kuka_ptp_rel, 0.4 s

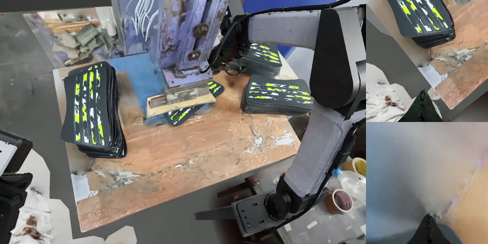R joints 1 120 79 -33 -20 0, 436 -244 16, 24 34 -91, 11 -94 -32, 0. L joints -45 48 53 -61 -5 -7, 165 167 206, 45 -32 -83, -59 -81 -1, 0. Camera 60 2 574, 36 -24 -90, -28 -95 14

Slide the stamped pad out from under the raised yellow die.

R: PTP_REL {A1 -0.27, A2 -0.14, A3 0.21, A4 -1.79, A5 0.51, A6 0.26}
